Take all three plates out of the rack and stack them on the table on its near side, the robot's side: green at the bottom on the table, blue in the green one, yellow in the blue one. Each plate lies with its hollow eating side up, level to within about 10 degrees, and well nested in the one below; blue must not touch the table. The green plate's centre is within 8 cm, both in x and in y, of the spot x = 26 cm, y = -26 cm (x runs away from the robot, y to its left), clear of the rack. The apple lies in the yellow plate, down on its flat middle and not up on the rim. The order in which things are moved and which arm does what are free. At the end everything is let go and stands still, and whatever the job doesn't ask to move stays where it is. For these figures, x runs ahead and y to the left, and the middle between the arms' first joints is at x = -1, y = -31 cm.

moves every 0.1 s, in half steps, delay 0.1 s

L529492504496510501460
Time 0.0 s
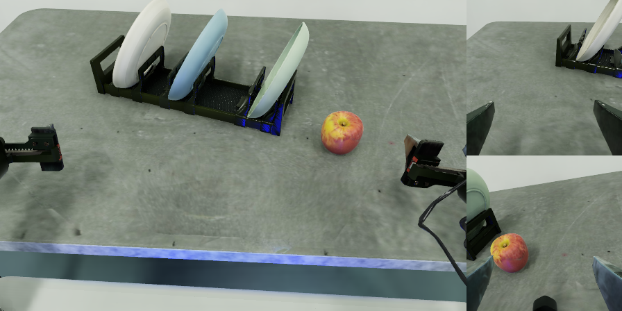C545 R572588347492525597598520503088 L424590354496528596600500504088

L559486509494520501460
L572474513496524501470
L570468513496522499489
L570468513496522499500
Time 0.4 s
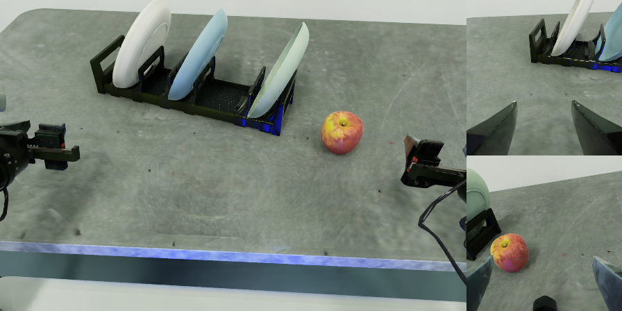C545 R572588347492525597598520503088 L437589356511535593599502488045

L570470513496524499500
L570474515494524499500
L574474516494524499500
L578474515496526499500
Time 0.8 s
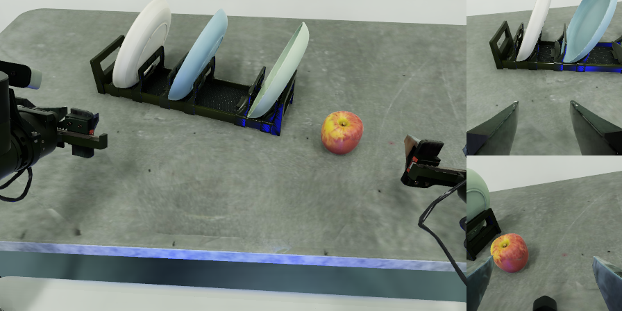C545 R572588347492525597598520503088 L450585358524540588596502473045

L578476515496526499500
L579476517493528497500
L577476518493528497500
L579478517493528497500
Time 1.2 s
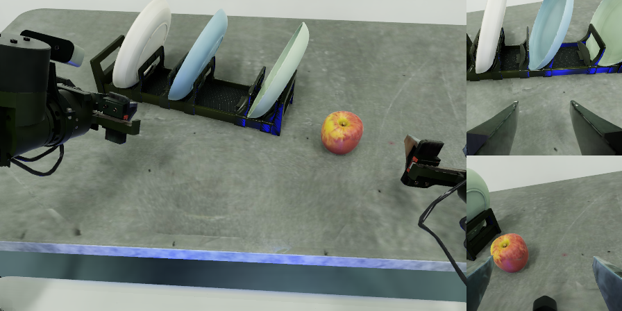C545 R572588347492525597598520503088 L464582361538545581591499458045

L581480519494528499500
L579480519494528499500
L579482519494528499500
L579486521494530501500
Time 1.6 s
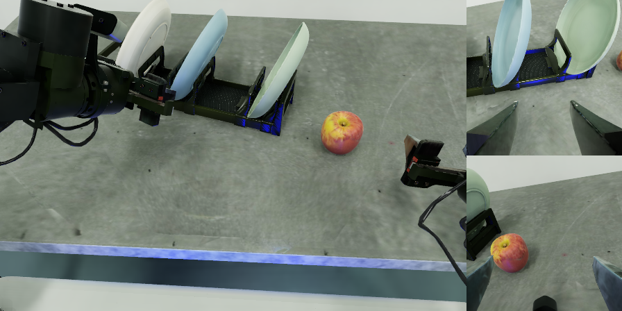C545 R572588347492525597598520503088 L478579366551549571583495444045

L579486521494530501500
L579488521492530502500
L579490521492530502500
L573494518492528502500
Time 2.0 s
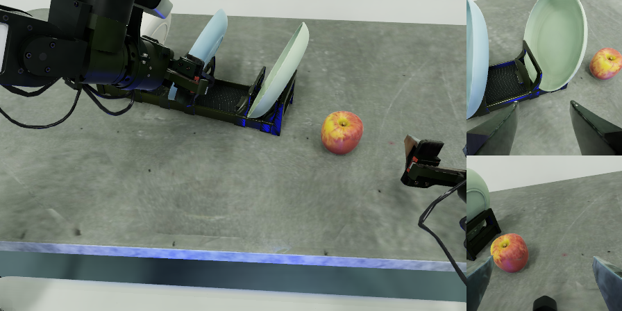C545 R572588347492525597598520503088 L492577371562553558572493431045

L551498511494520501500
L540500507494516501500
L538498507494516501500
L540498507496516501500
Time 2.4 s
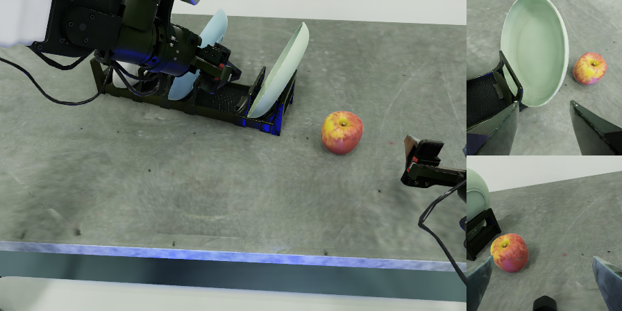C545 R572588347492525597598520503088 L501576374567555550564490424045

L534500506496514501500
L527500503498512500500
L523500502498510500500
L521500502498508500500
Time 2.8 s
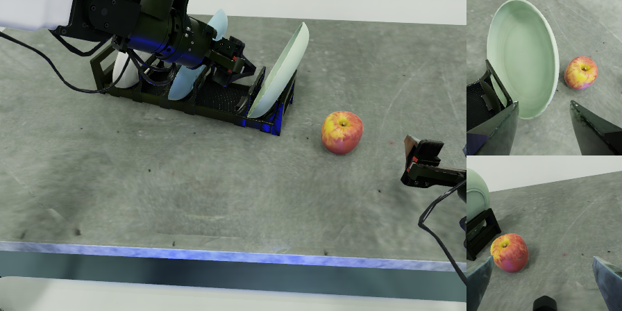C545 R572588347492525597598520503088 L505576375570555545560488421045

L521500502498508502500
L521502502498508502500
L520502500498510500500
L514502499498508500500
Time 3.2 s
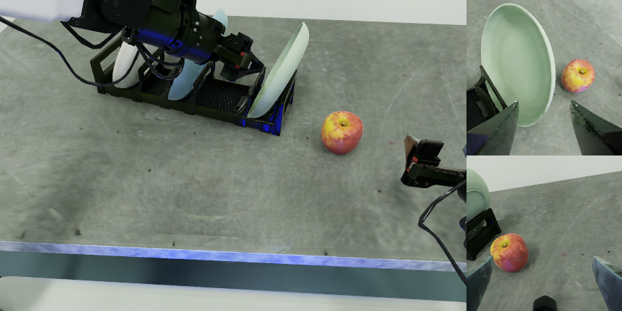C545 R572588347492525597598520503088 L508575376571556542557488419045

L507502497
L504502497
L504502499
L504502499
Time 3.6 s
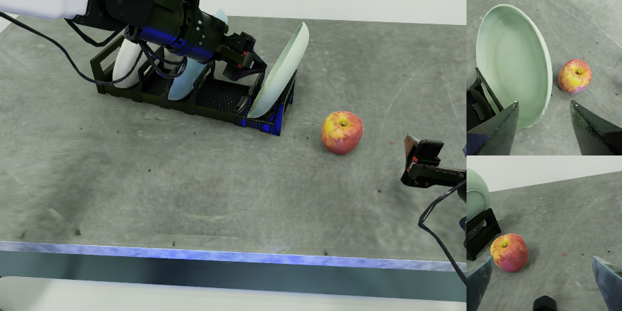C545 R572588347492525597598520503088 L509575376572556540556487418045

L504502499
L504502499
L502502500
hold
hold
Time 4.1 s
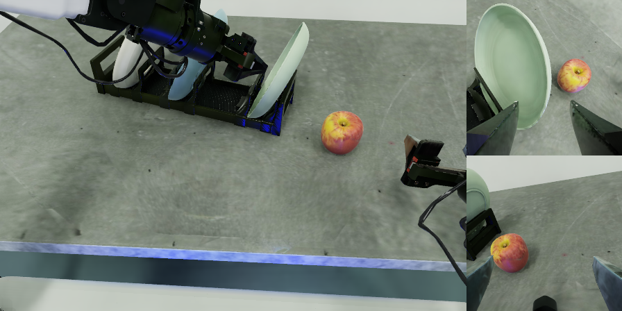C545 R572588347492525597598520503088 L509576376572557540555487418045

L522512508493506503500
L542520516485512507500
L541524512483514507500
L532526506489510504500
L525522505493506503500
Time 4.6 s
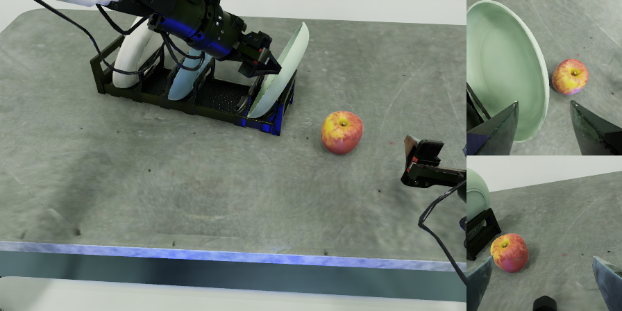C545 R572588347492525597598520503088 L516579379573562530550482415045

L524518506
L519512504
L515512503
L513510504
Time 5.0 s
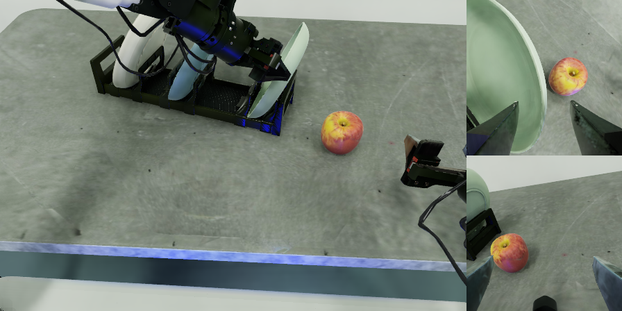C545 R572588347492525597598520503088 L520582380572563528549481415045

L513508506
L514508508
L512510508
L507508507
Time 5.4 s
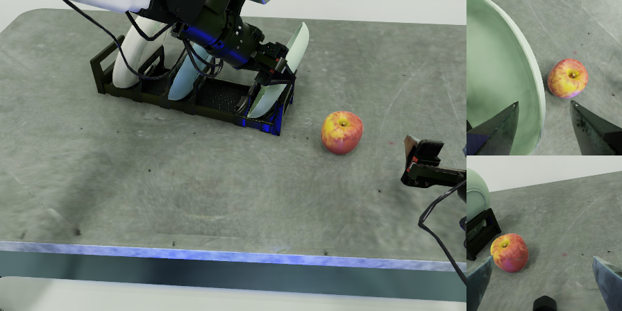C545 R572588347492525597598520503088 L522584381573563527549481415045

L505502505
L503500504
hold
hold
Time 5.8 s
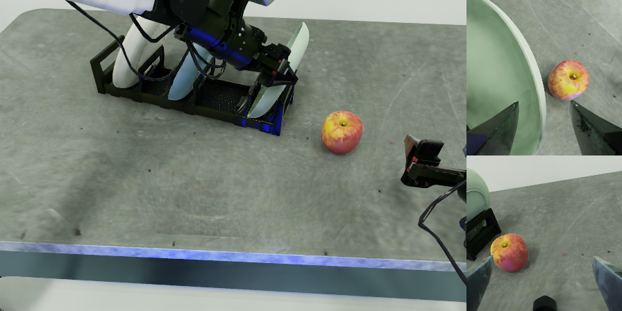C545 R572588347492525597598520503088 L522584381573563528549481415045

hold
hold
hold
hold
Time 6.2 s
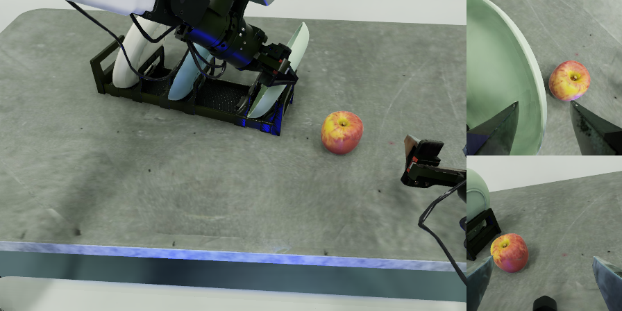C545 R572588347492525597598520503088 L523584381572563528549481415045

L500502500498502500460
L500502500498502500460
L500500498500502500469
L498496500500502500488
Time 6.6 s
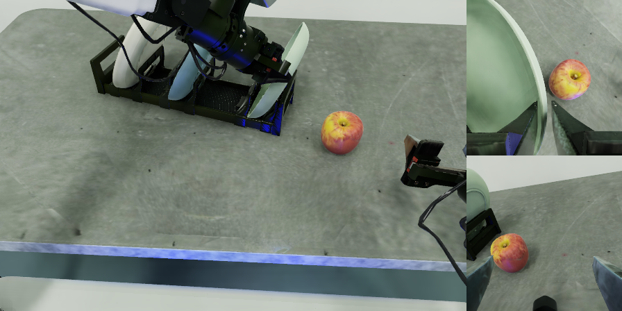C545 R572588347492525597598520503088 L523585381572563528549481415005

L498496500500500500495
L500496500500500500495
L500498500502500500495
hold
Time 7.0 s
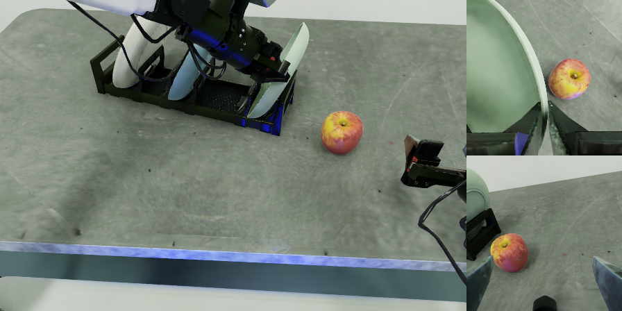C545 R572588347492525597598520503088 L522585381572563527549481415005

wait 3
L501472494
L503446485
L497442462
L487454441
L481472434
